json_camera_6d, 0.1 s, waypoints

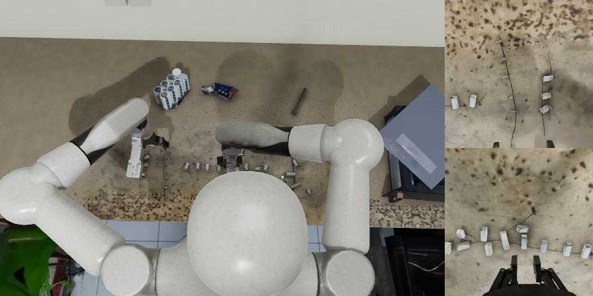R 25 64 1208, -1 36 93, -100 2 -1, 23. L -241 -8 1185, 4 33 94, -100 -7 7, 69. Camera 1220, 1 -36 -93
{"right": {"position": [0.025, 0.064, 1.208], "rotation": [0.022, 0.933, -0.360, -1.000, 0.018, -0.015], "gripper": 0.023}, "left": {"position": [-0.241, -0.008, 1.185], "rotation": [-0.086, 0.942, -0.324, -0.995, -0.069, 0.066], "gripper": 0.069}}

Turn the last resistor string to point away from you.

{"right": {"position": [0.025, 0.074, 1.230], "rotation": [0.020, 0.932, -0.363, -1.000, 0.017, -0.011], "gripper": 0.024}, "left": {"position": [-0.240, -0.008, 1.184], "rotation": [-0.094, 0.940, -0.327, -0.995, -0.074, 0.071], "gripper": 0.069}}
